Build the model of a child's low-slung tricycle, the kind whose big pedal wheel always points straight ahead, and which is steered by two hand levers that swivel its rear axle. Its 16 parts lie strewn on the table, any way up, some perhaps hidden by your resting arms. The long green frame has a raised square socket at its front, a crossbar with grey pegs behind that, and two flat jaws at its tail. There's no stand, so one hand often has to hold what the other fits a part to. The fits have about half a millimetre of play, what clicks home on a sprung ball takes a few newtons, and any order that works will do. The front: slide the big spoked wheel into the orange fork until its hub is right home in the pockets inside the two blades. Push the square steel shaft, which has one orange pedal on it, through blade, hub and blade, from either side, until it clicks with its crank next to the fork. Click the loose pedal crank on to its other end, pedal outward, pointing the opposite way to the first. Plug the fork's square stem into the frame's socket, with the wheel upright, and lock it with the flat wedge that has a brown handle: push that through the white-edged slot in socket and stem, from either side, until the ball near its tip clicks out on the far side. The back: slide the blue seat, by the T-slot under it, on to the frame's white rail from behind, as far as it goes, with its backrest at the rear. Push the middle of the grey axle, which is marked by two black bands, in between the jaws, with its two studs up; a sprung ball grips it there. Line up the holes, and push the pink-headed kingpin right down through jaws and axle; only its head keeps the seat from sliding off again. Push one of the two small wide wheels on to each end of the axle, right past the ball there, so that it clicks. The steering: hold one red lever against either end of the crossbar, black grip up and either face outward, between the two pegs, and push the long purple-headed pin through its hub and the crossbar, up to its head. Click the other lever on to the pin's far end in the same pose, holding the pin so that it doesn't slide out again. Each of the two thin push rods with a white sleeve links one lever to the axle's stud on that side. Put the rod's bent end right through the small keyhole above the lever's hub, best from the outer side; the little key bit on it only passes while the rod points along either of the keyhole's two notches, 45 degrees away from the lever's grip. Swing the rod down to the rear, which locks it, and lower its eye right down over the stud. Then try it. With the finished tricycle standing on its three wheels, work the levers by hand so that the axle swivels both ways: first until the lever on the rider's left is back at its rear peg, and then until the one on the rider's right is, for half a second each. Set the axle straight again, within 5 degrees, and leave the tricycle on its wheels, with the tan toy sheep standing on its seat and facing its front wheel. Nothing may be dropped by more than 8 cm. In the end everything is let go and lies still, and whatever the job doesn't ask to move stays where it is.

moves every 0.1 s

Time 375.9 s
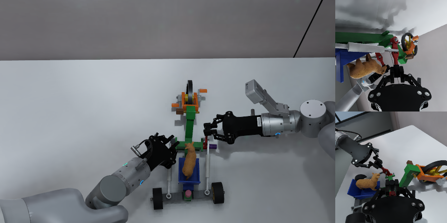C564 R526734351404526501509527596013e611676285 L506734341554550568433477570013e408661266

R500504507490500500500 L498505490511500499500
R500503505494500500500 L498505493506500500500
R500503504494500500500 L499505493506500500500
R500504505492500500500 L499504493508500500500
